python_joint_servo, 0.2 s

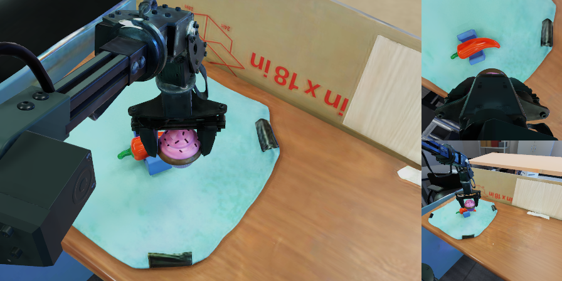R joints 17 6 19 -2 65 -21, 285 84 90, -2 -1 -100, 63 -78 0, 50. Camera 20 -157 576, 48 36 -80, 60 -80 0
arm.servo_j([0.304, 0.112, 0.328, -0.033, 1.134, -0.363])
arm.gripper.move(0.050)

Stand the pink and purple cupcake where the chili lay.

arm.servo_j([0.085, 0.009, 0.469, -0.023, 1.074, -0.550])
arm.gripper.move(0.039)
